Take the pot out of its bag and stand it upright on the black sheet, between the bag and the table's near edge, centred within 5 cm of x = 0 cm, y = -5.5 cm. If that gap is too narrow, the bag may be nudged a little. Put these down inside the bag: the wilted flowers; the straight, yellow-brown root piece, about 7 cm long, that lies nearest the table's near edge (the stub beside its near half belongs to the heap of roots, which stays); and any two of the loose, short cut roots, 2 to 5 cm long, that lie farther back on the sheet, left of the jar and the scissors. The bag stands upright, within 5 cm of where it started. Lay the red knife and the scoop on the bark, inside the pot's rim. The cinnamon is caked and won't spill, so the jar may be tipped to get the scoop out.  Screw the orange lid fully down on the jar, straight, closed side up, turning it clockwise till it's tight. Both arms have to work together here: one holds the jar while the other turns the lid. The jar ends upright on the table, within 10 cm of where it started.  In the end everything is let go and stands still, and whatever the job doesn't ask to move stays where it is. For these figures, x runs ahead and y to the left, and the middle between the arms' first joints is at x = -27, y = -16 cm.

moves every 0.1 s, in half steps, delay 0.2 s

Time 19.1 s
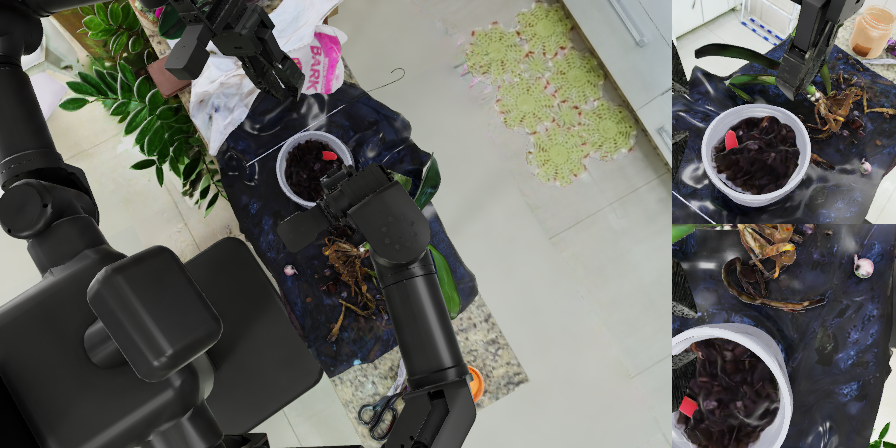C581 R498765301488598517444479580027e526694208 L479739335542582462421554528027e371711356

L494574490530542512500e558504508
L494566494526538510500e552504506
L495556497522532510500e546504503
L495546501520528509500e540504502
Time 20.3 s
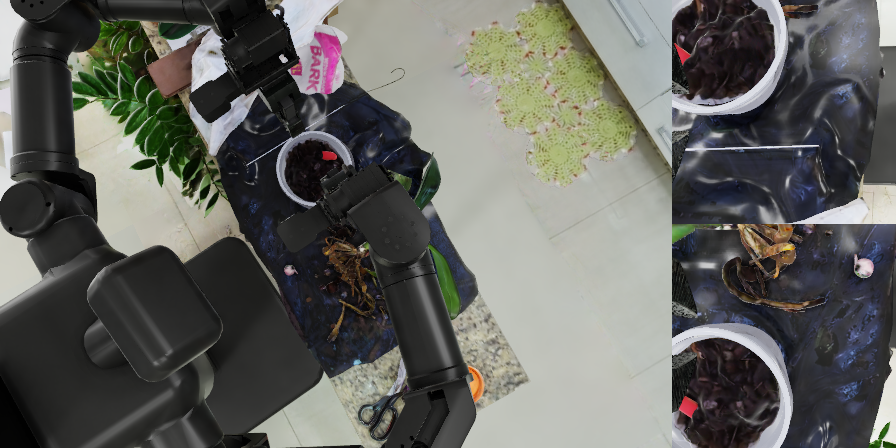C581 R498765301488598517444479580027e526694208 L476765333511598483445520581027e393712359

hold
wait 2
R498522503e501508505
R495564509e504526514
R492578507e504532518
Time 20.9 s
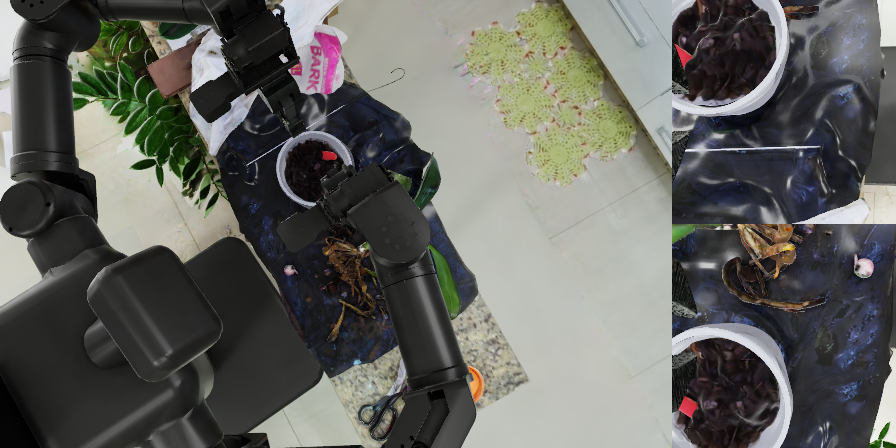C581 R498766302488598518445479580027e526695209 L476765333511598483445521581027e393712359

R489548499e501520510
R494512499
hold
hold
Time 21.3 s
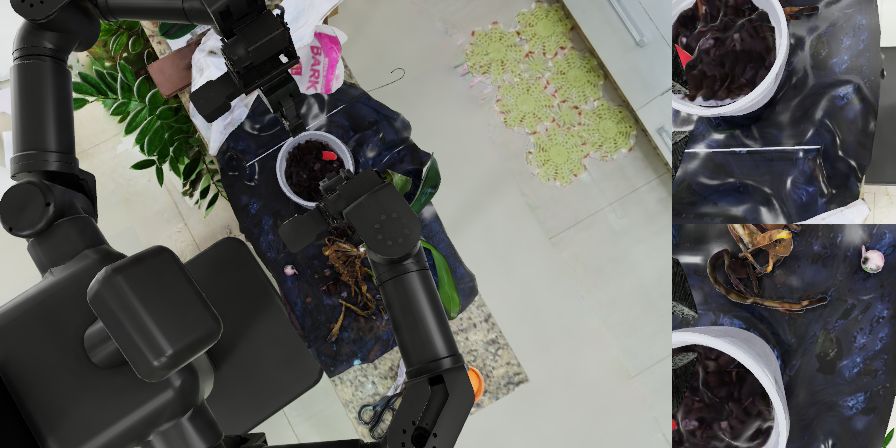C581 R497776302488598517445479581027e527699210 L476765333511598483445521581027e393713359

hold
L503524495e500508500
L506566485e500522500
L502578480e500526500
L495546485e500516500
L494514494
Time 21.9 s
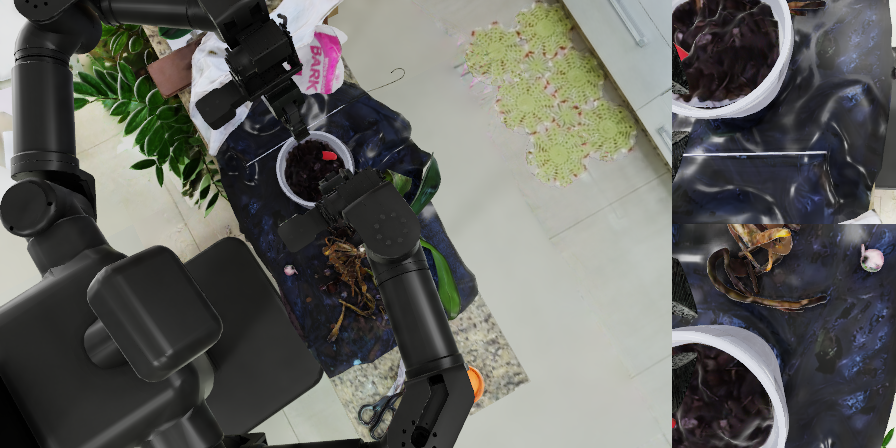C581 R497776302488598517444479581027e527699210 L478772332513598483444521580027e393714359

L498504499
hold
hold
R500500500500500500474 L498502499500500500473
R500500500500500500474 L498502499500500500473
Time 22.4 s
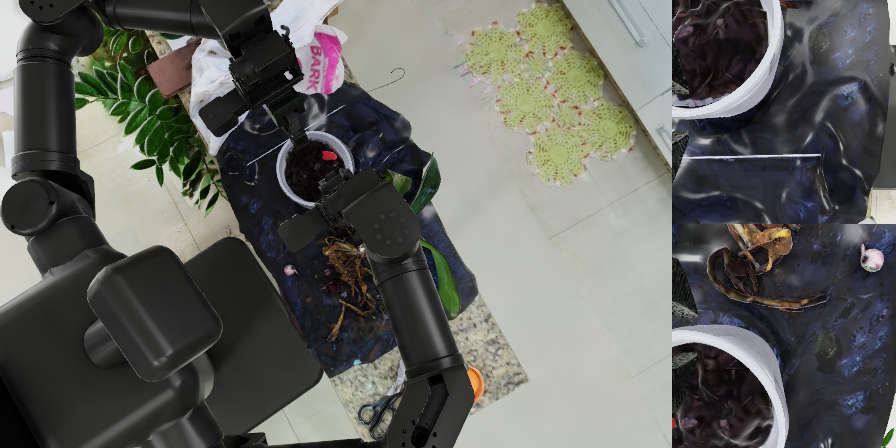C581 R497776303488598517444479580027e527699210 L477776331511598483445521581027e393716359

R500500500500500500482 L500500500500500500482
R504502498498500499495 L497502505502498501495
R504502498498500499495 L497502505502498501495
R504502498498502499495 L497502505502500501495
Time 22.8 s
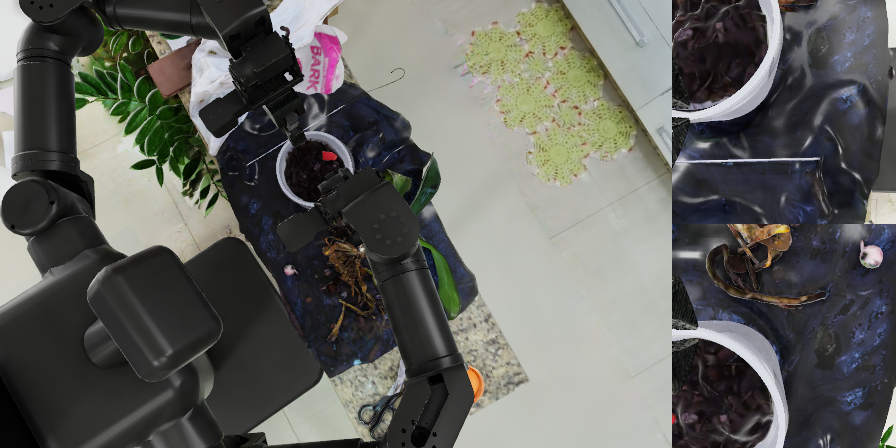C581 R496776303488598518444478580007e527699211 L477776330512598482445522581006e393716359

R504502498 L498502503
R505502499 L498502503
R505502499 L498502503
R505502499 L500502504
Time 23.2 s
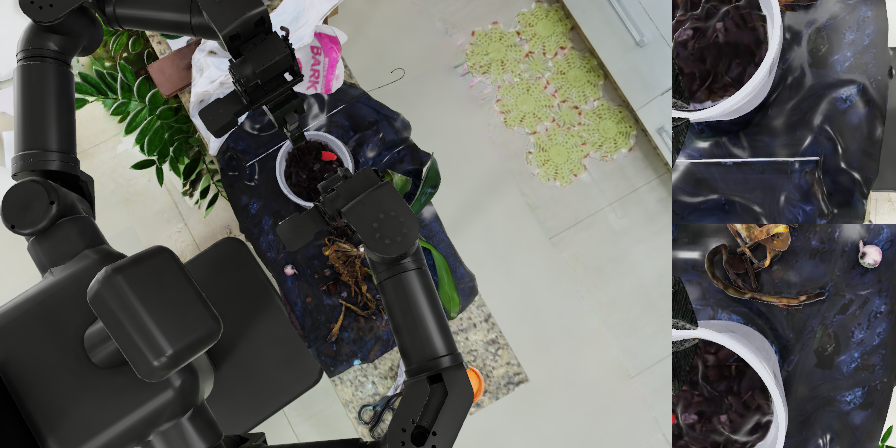C581 R496776303488598517445479580007e527699211 L477776330512598482445521581006e393716359

R505502499 L500502504
R505502499 L498502503
R504502498 L498502503
R504502498 L498502503
R504502498 L498502503
R504502498 L498502503
R505502499 L498502503
R505502499 L498502503
R504502498 L498502503
R505494499 L500494504
R509486500 L501486505
R518482508 L511482513
R526482515 L519482520
R526484515 L520484518
R515478506 L509478512
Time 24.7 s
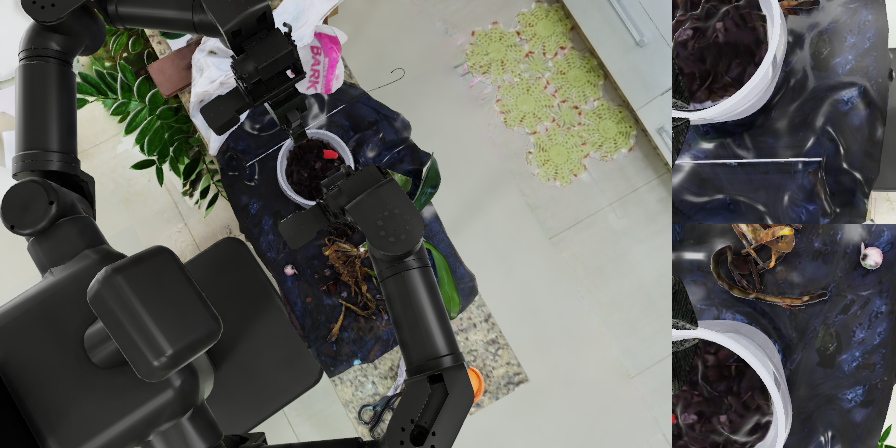C581 R498774304487598517444479580007e526698211 L479774331511598482445521581006e395715359

R505472499 L500472504
R502468497 L496468502
R502468497 L496468500
R502468497 L495468501e491474500
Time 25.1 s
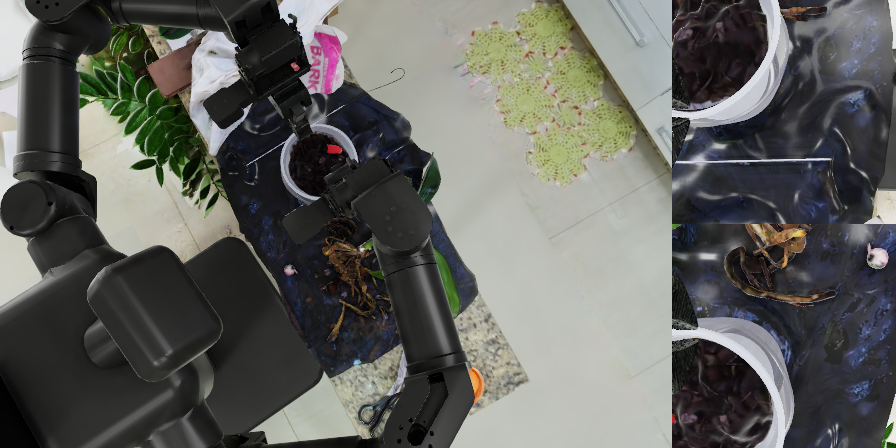C581 R499769305487598517445479581007e526697212 L480769332511598482445521581006e397714359

R502470497 L495470501e491472500
R502470497 L496470502
R503470495 L497468501
R505468496 L497468501
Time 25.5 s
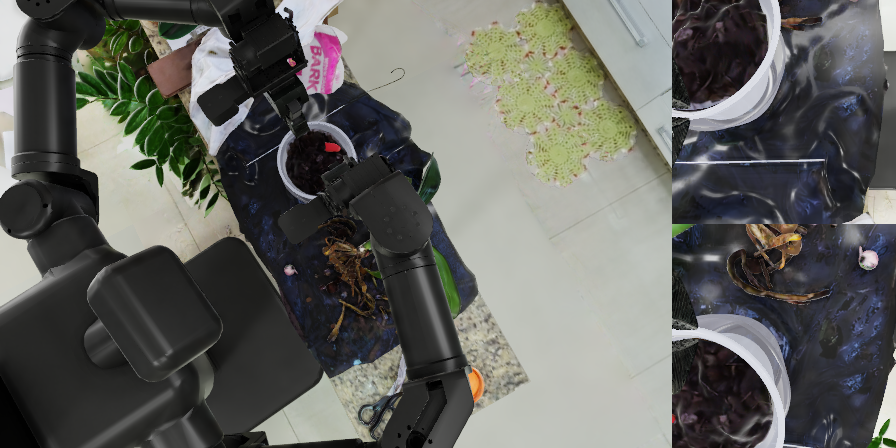C581 R498764304487598517445479581007e525694211 L479764331511598482445521581006e396710359

R505468496 L497468501
R504468498 L497468501
R505468499 L499468502e495472497
R505474499 L499474502e495470497
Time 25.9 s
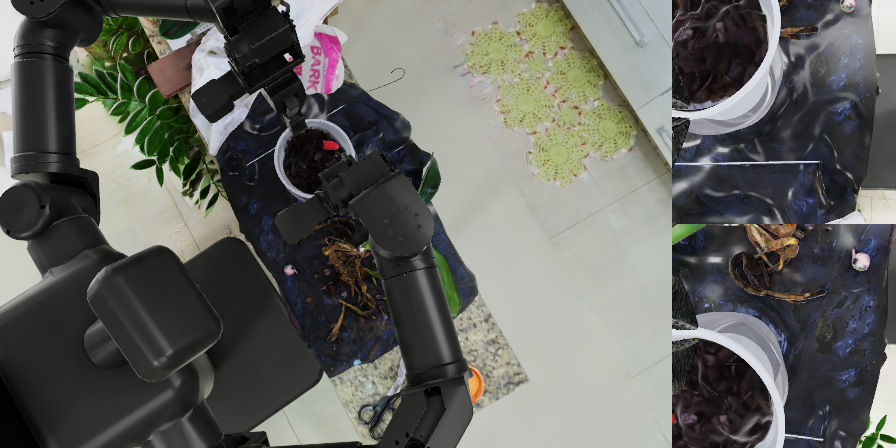C581 R497758303487598517445479581007e525692210 L478758330511598482445521581006e395707359

R503476495 L496474500
R499474490 L493474496
R499476493 L493478496
R494482490 L488482493
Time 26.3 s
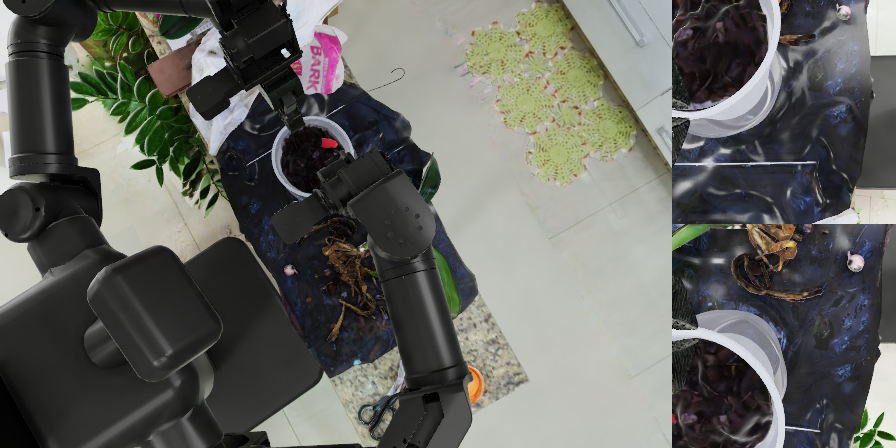C581 R496753303487598517445479581007e524690210 L478753330511598482445521581006e395703358

R488484484 L481484489e479480497
R489486482 L482486487e479478497
R489490482 L482490487
R486494480 L478494485
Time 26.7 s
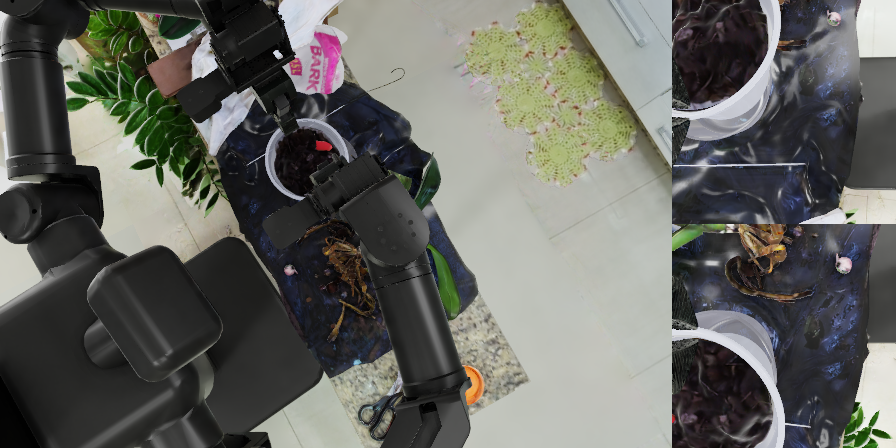C581 R494750300487598517445479581007e524688208 L475750327511598482445521581006e392701358

R484496479 L477496484
R485498478 L478498483
R485498478 L478498483
R485496478 L478498483
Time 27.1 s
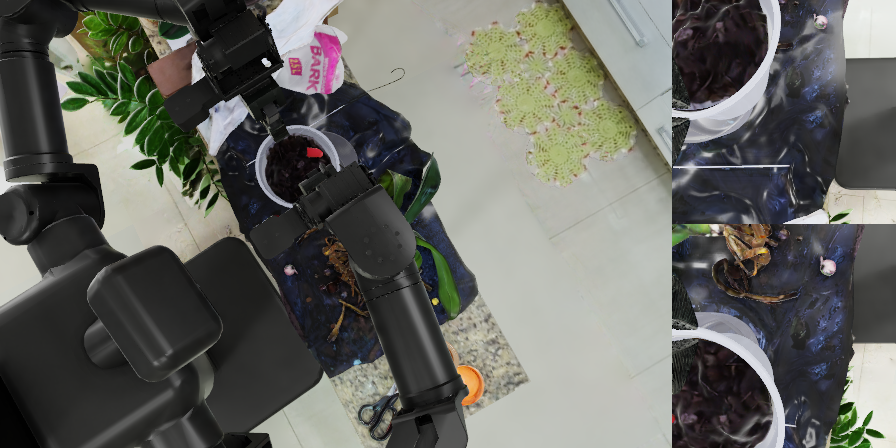C581 R490749297488598517445479581007e524686205 L471749324511598482445521581006e388700358

R488496481 L480498486e477488496
R488498481 L480498486e477486496
R483498481 L477498484
R484498479 L477498484
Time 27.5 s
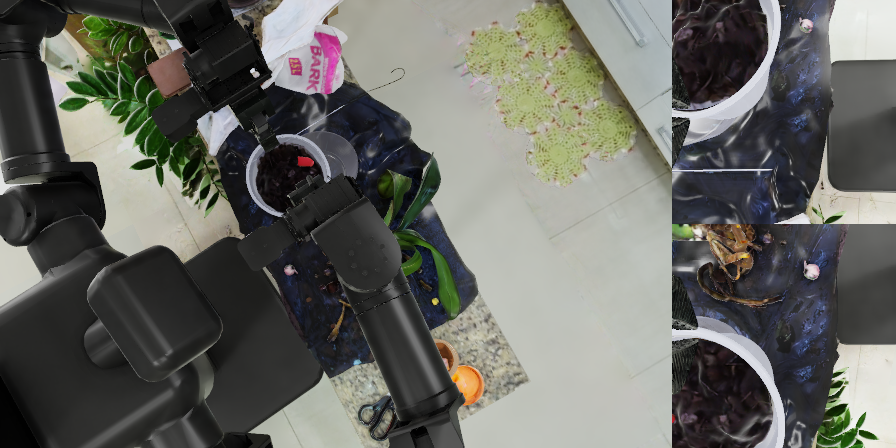C581 R486749293488598517445479581007e524685202 L467749320511598482445521581006e384700357

R484498479 L478500483
R483500477 L476500482
R483498477 L476500482
R484498479 L478498483
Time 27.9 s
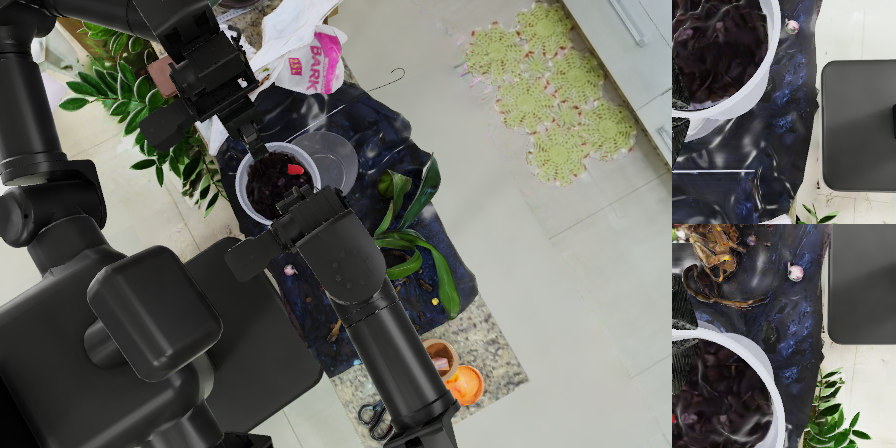C581 R481749289488598517445479581007e524684199 L463749316511598482445521581006e381699357

R490498485 L483498490
R490504485 L483504490
R488510481 L480510486
R488510481 L482510487
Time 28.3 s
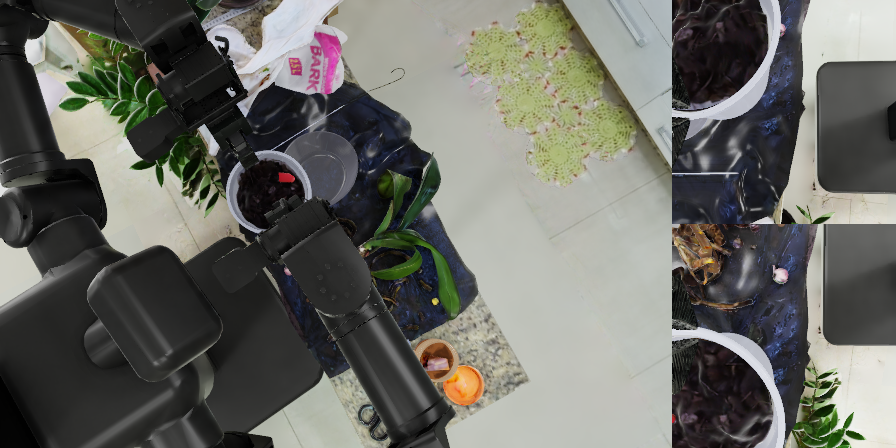C581 R478749285488598517445479580007e524683197 L459749312511598482445521580006e378700356

R492516486 L485516489
R494522487 L486524492
R494524487 L488526493
R497528489 L490528494e488500498
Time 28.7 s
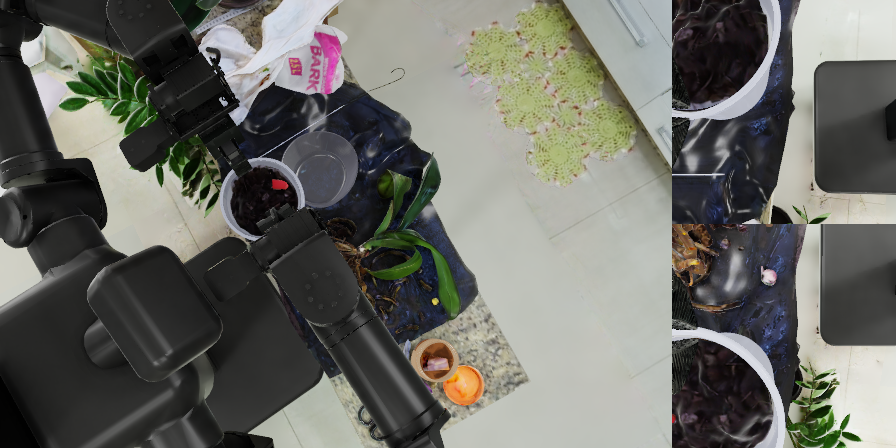C581 R475752283488598517445479580007e524683196 L456752310512598482445521581006e375701356

R499530493 L492530498e490500497
R499530495 L493530501
R499530495 L493530501
R499532493 L492532498
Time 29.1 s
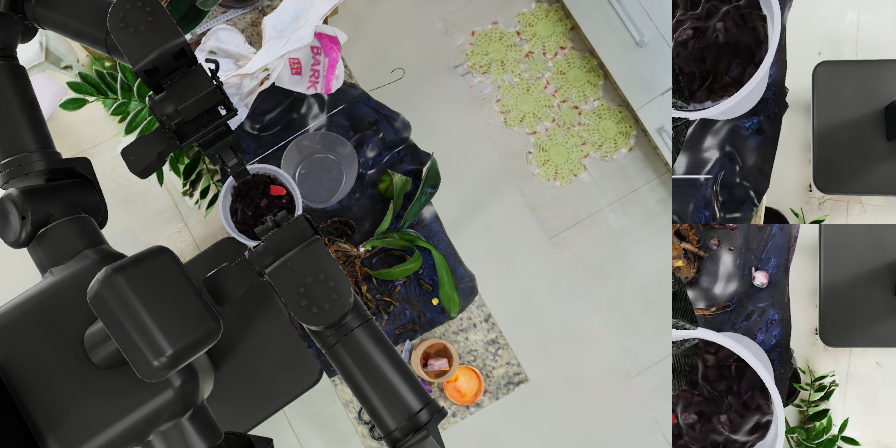C581 R474757282488598518444479580007e525684196 L455757309512598482445521580006e373702356

R499532493 L492532498
R498530492 L492530498
R499524493 L492524498
R499522495 L491522500
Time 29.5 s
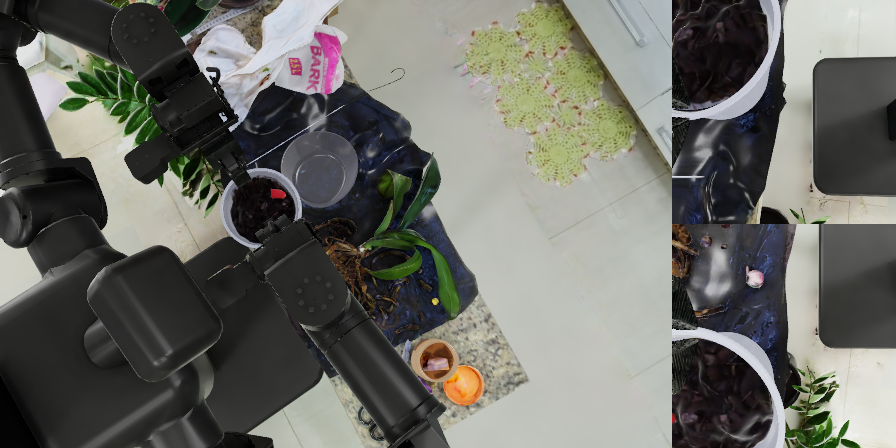C581 R473763281488598518445478580007e525686196 L454763308512598482445521581006e372704356

R500522496 L493522501
R501522494 L494522499
R501520494 L494520499
R500520496 L493520501
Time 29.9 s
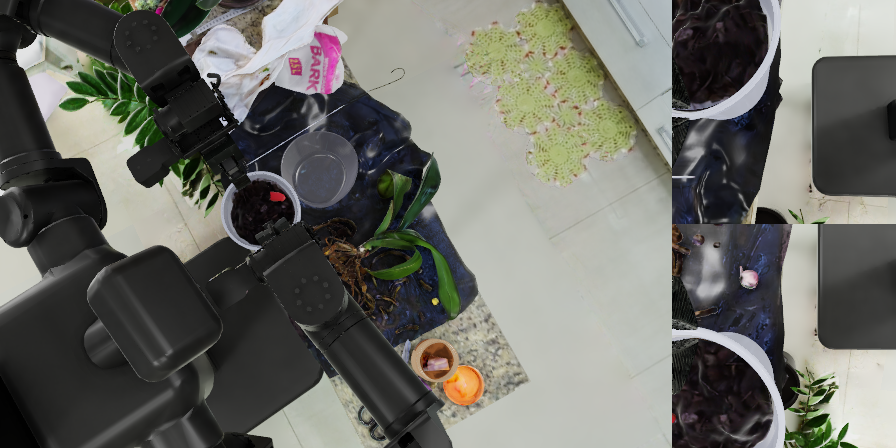C581 R473767281488598518445478580007e526687197 L454767308512598482445521580006e372706356

R500518496 L495518501
R501516494 L496516500
R501514494 L496514500
R500512496 L495512501
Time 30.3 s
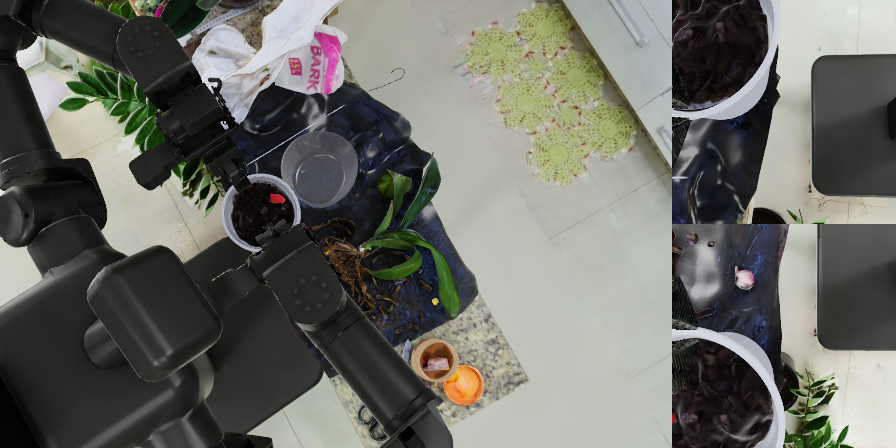C581 R472770280488598518445479580007e526689198 L453770307512598482445521580006e372706356

R500512496 L495512501
R500512496 L495512501
R500510496 L495510501
R502508497 L495508501
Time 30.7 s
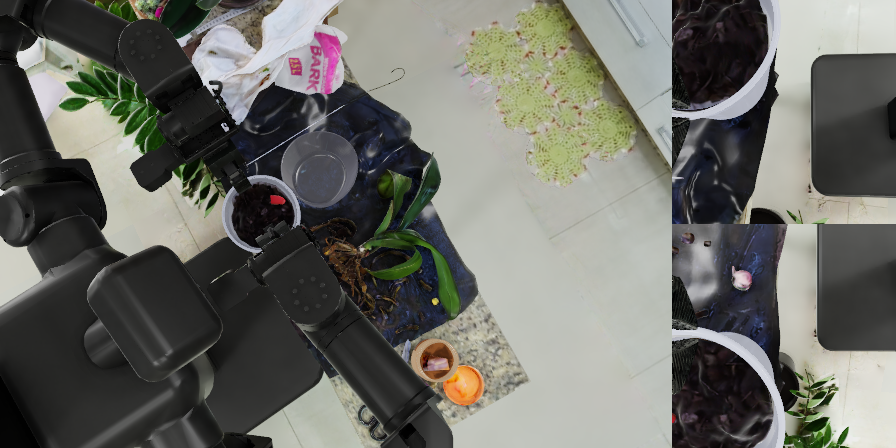C581 R472772280488598518445479580007e526689198 L453772307512598482445521581006e372707356

R503508495 L496508500
R503508495 L496510500
R502508497 L495508501
R502508497 L496508502
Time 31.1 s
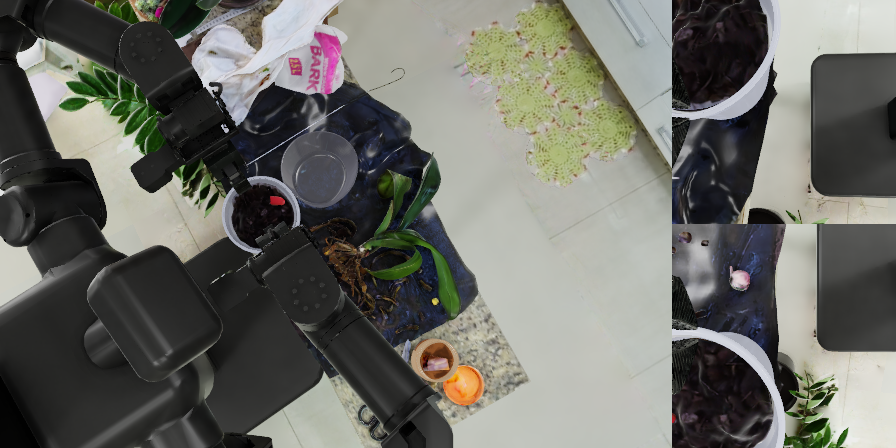C581 R472773280488598518444479580007e527690198 L453773307512598482445521580006e371707356

R502508497 L496508502
R502508497 L496508502
R502508497 L496508502
R502508497 L496508502
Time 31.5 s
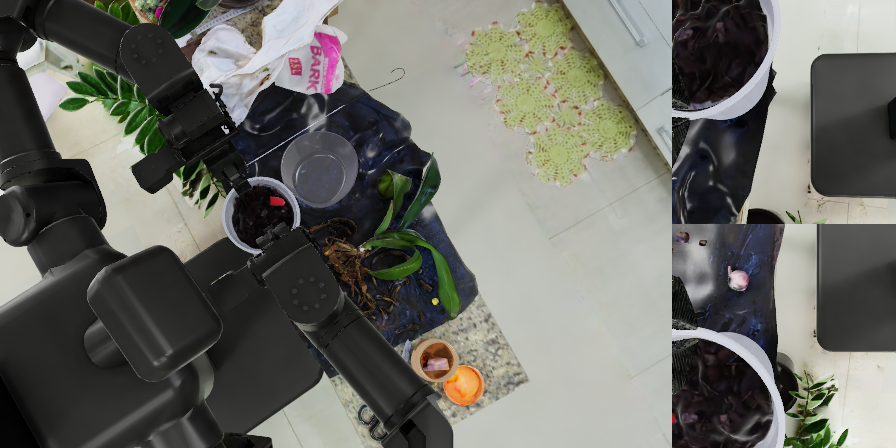C581 R472774280488598518445479580007e527690199 L453774307512598482445522580006e371708356

R502508497 L496508502
R502508497 L496508502
R502508497 L495508501
R503506495 L495506501
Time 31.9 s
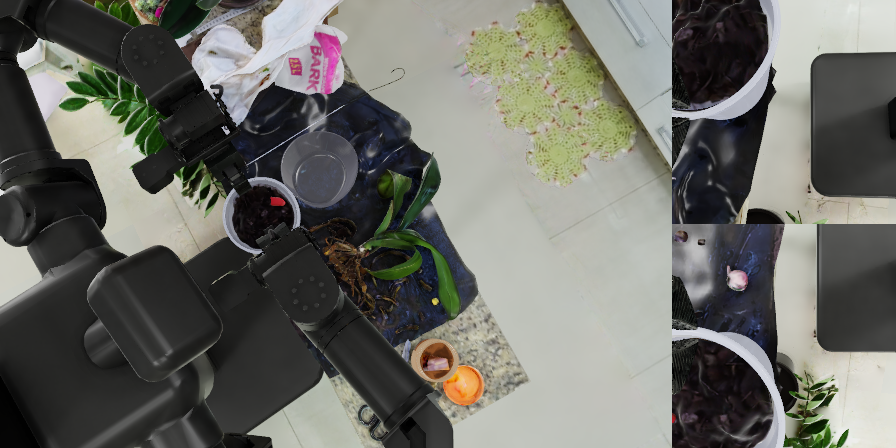C581 R472775280488598518445479580007e527691199 L453775307512598482445522580006e371708356

R503504495 L497504501
R503504495 L497504501
R503504495 L497504501
R503504495 L496504502
R502502497 L496504502
R502502497 L497504501
R503504495 L497504501
R503504495 L496504502
R502502497 L496504502
R502502497 L497504501
R503504495 L497504501
R503504495 L496504502
R502502497498500499519 L496504502502500501519
R502502497498500499519 L497504501502500501519
R502502497500500500515 L497502501500500500515
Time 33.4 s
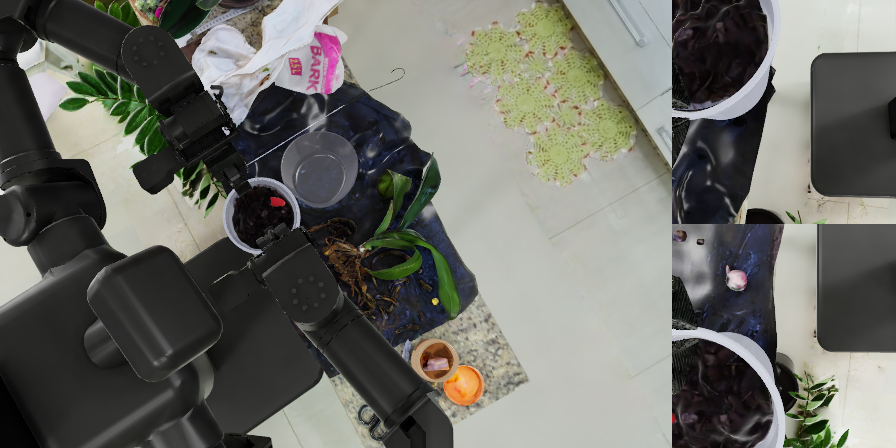C581 R472776280488598518444479580008e527691199 L453776307512598482445521580007e371708356

R496500502503500502506 L499500493498500499506
R496498502 L501498494
L500498496
hold
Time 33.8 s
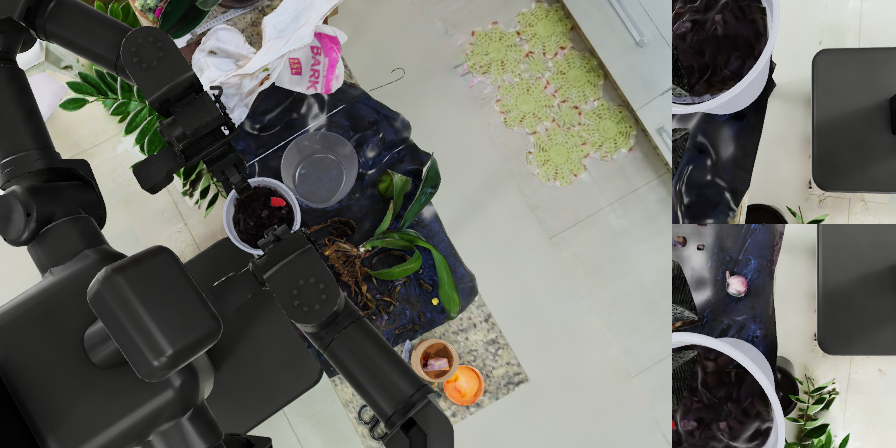C581 R473776279489598517445479581024e527691198 L452776308512598484444520581024e371708356

hold
R501488498 L499488502
R502476497 L498476503
R505470496 L500470509
R505470496 L501470510
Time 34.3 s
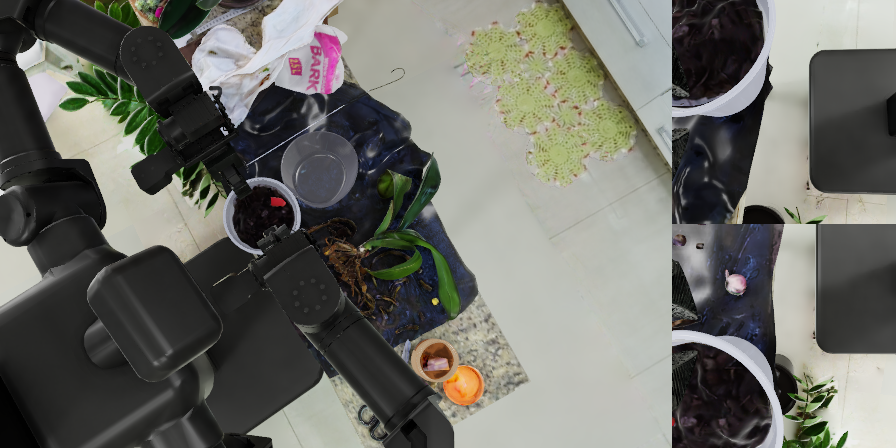C581 R472775279488598517444479580024e527691198 L452775307511598483445520581024e371708356

R506470497 L500470509
R506472497 L500472509
R504484500 L502484508
R503494502 L503494506
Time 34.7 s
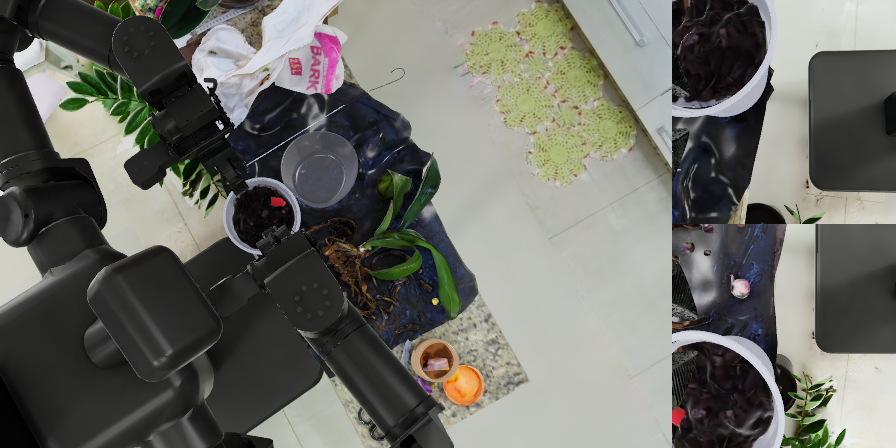C581 R473769278488598517444479580024e526689195 L451769308511598483445520581024e370707356

hold
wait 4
L503496499497500501500e502498501
L508484498490500501500e506494501
L518468496483498502500e512486502
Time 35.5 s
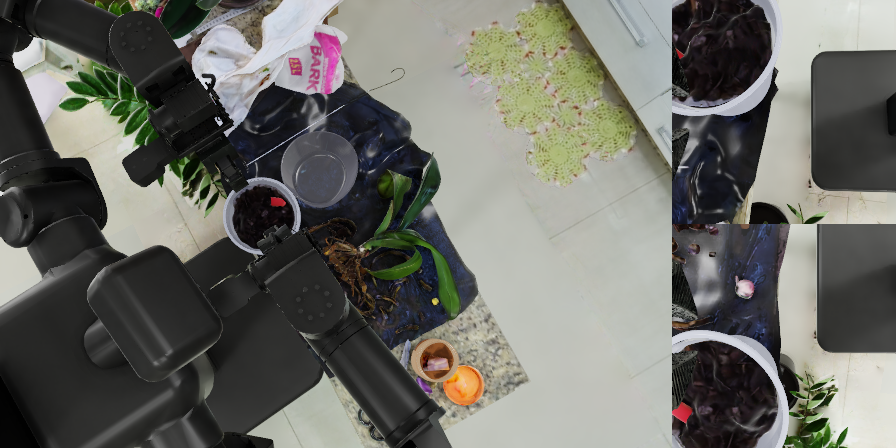C581 R473768278488598518445479580024e526688195 L451768309512598483444521581024e370707356

L529448498476496502500e520478502
L539426499469496498500e524472502
L552404502465494494500e525466500
L561380507462494490500e529460498
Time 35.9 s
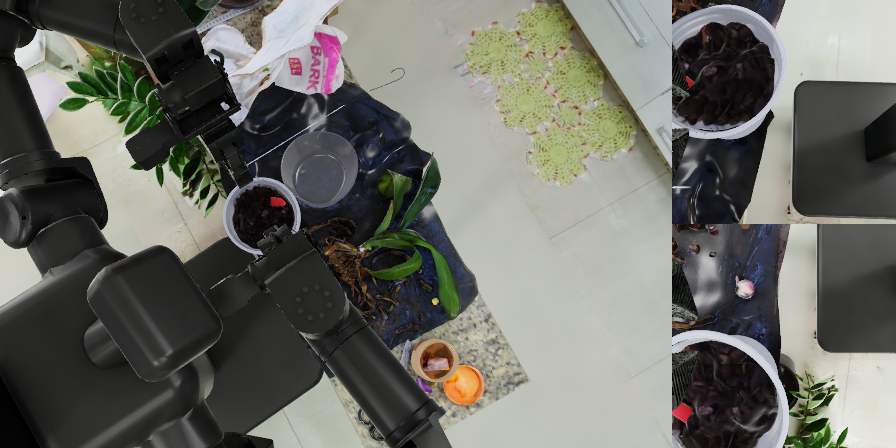C581 R473768278488598518445479580024e526688195 L455759307511594468443532576024e372704356

L568360514462492483500e530456496
L570344522463490476500e525456493
L563334527466492471500e521456491
L556334532469492469500e519458490
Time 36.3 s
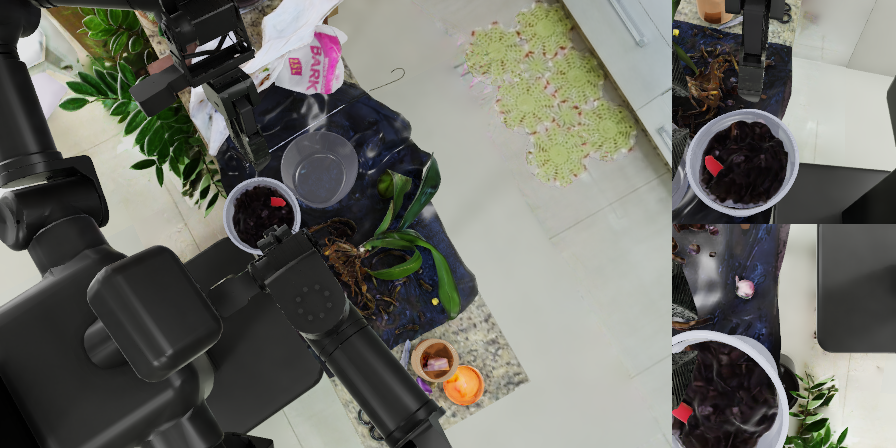C581 R473768278488598518445479580024e526688195 L467732307521579442445558560024e377696355

L543344534474492469500e516462488
L531366531480492470500e510466490
L520398525488494477500e508474491
L510438515494496487500e506484494
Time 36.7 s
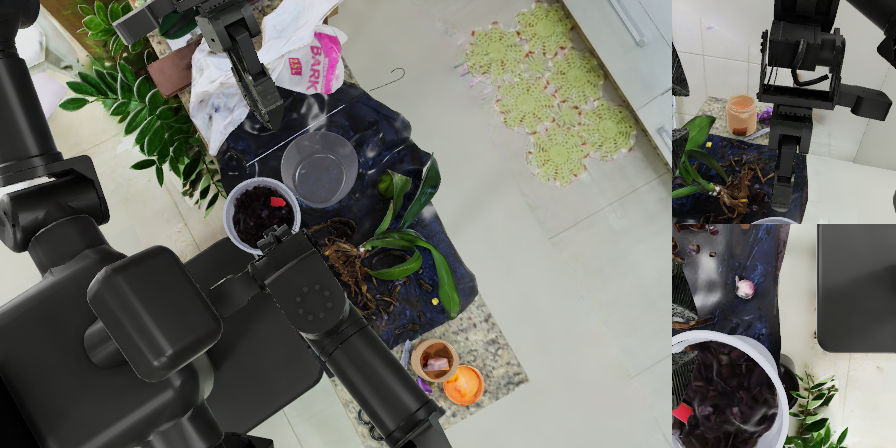C581 R473768278488598518445479580024e526688195 L477699313539557428458581542024e381688354

L504478505e504494498
hold
hold
hold
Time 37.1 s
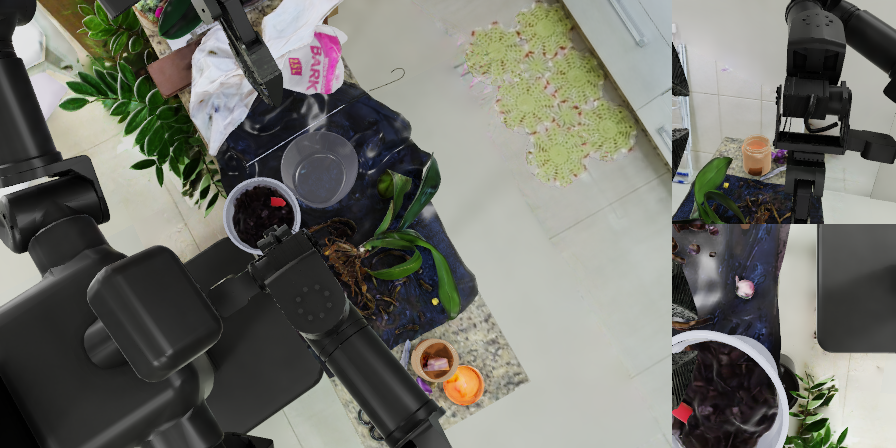C581 R473768278488598518445479580024e526688194 L479687315545550426465586537024e381685352

hold
R502500497e500500500
R506500490497494501500e501504494
R512500479496488500500e503508483
R522502473497484498500e505510475
R529504461495480497500e505514466
R538504453496478495500e504518461
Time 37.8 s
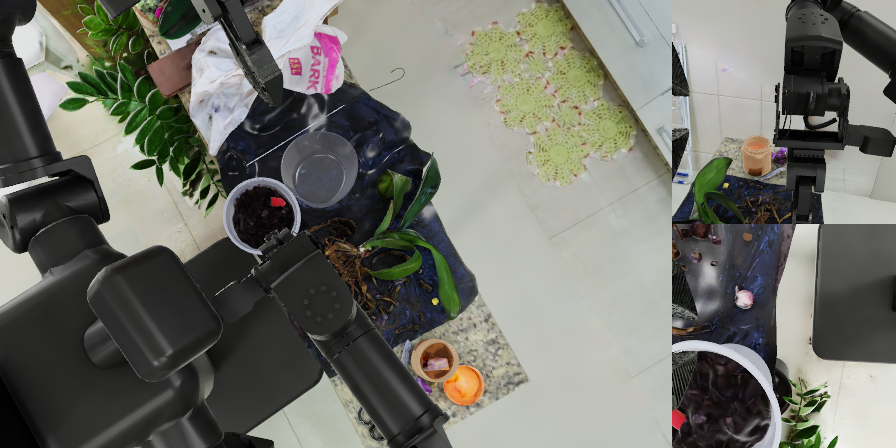C581 R475767275488598515439481577024e527689192 L479687315545550426465586537024e381685352

R546506448496478495500e504518456
R551510442492476493500e502520455
R556512438493476492500e501520457
R558512439493476492500e500520456
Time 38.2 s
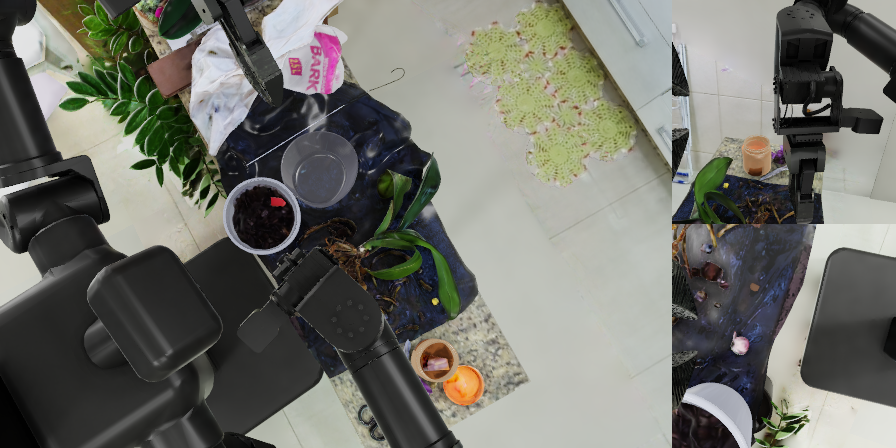C581 R482768264490599509425486564024e527692184 L479687315545550426465586537024e381685352

R558512439494478490500e498518460
R554512446494482490500e497516464
R547512451495484493500e497514469
R535510462496488495500e497512477
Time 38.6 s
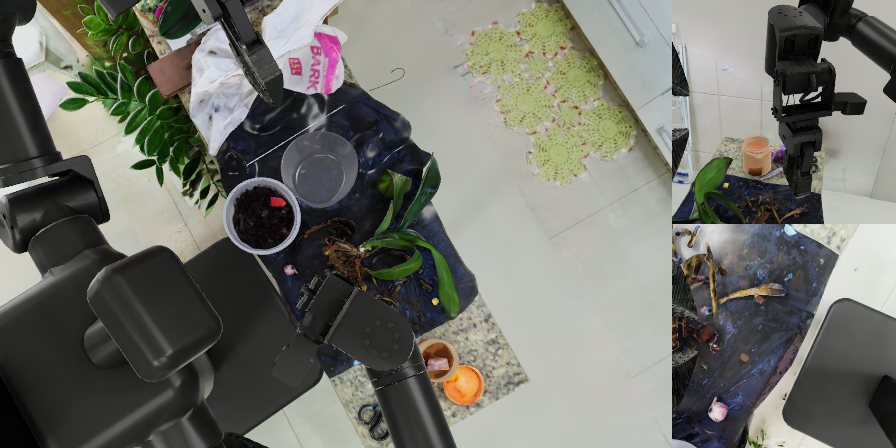C581 R494770252496600503413495550024e527695177 L479687315545550426465586537024e381685352

R522508478497494498500e499508486
R508504491e500504496
R502504497
hold
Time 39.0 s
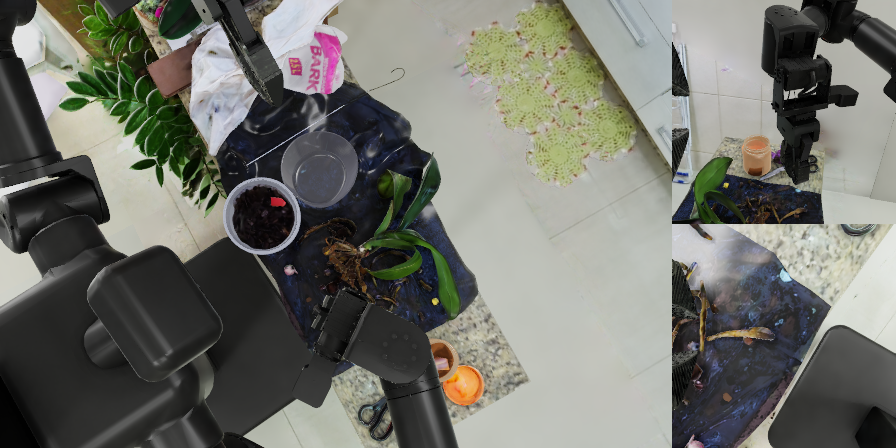C581 R500771245500600500410500543024e527697172 L479687315545550426465586537024e381685352

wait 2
R501514498e502504501
R502546501498504499500e504512505
R502584501e507522511
R495608497e509530517
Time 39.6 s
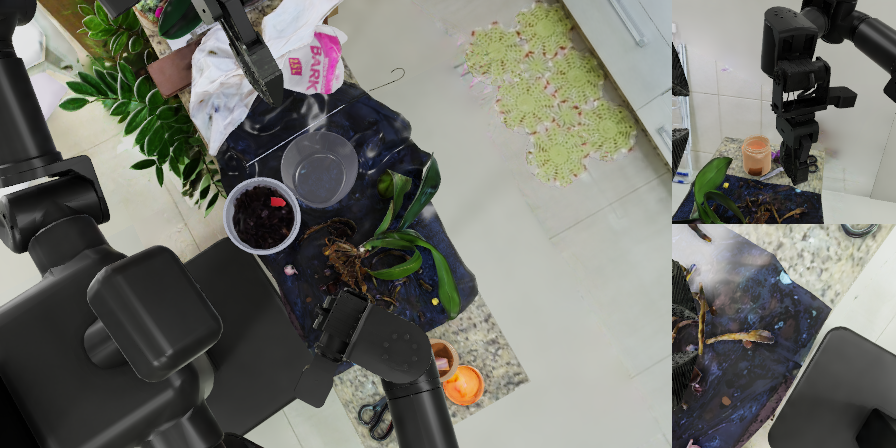C581 R501774246500600500410500544024e527698173 L479687315545550426465586537024e381685352

R491612492e509532517
R485596489e508530514
R485564489e505520507
R490528494e501508503
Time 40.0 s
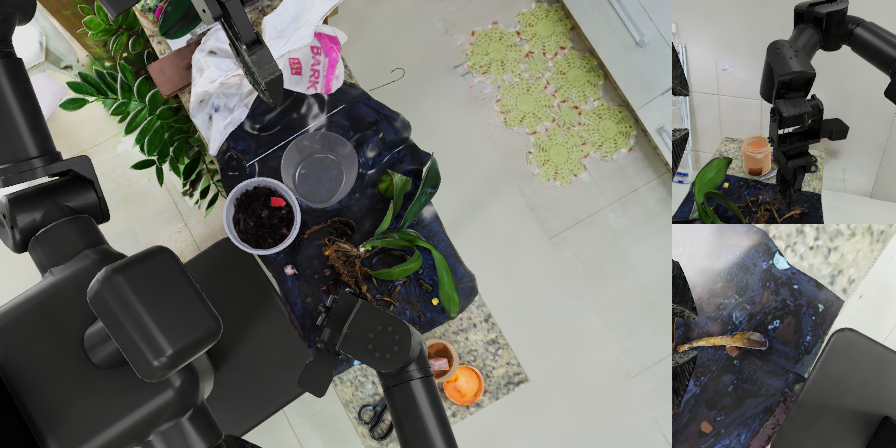C581 R502794246501600500411501545024e528702175 L479687315545550426465586537024e381685352

R494506499
hold
hold
hold
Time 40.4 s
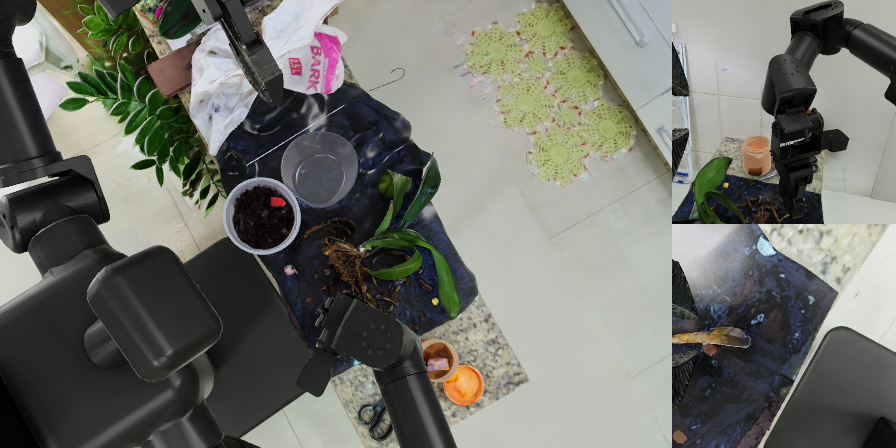C581 R501799245500600499411501545024e529705176 L479687315545550426465586537024e381685352

hold
R497500501502500501482
R498500499502500501482
R501500498500500500488
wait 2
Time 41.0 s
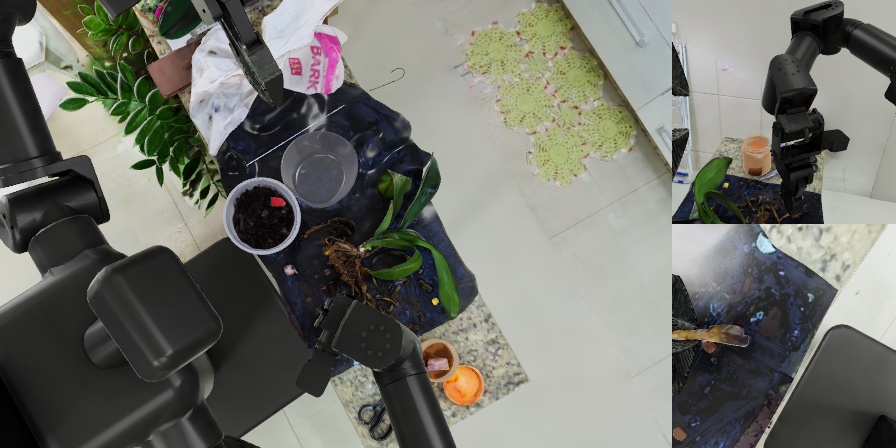C581 R500799245500600500410500544008e529705176 L479687315545550426465586537024e381685352

hold
R502484501e498492496
R506444501500502500500e495470493
R512398507e487446486
R514370508e482436483
